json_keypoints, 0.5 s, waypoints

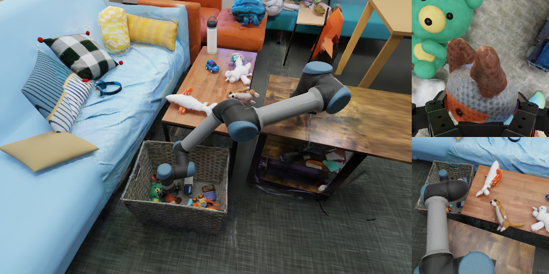R 610 507 -344, 0 0 -100, -74 -67 0, 64. Camera 246 1010 880, 18 -63 -76, -96 -28 0
{"arm": {"points": [609.6, 506.6, -224.0, 641.3, 534.8, -343.9, 578.8, 478.2, -344.1]}}

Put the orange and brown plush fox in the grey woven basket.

{"arm": {"points": [606.5, 507.6, -228.4, 623.5, 522.5, -348.4, 590.3, 492.5, -348.5]}}
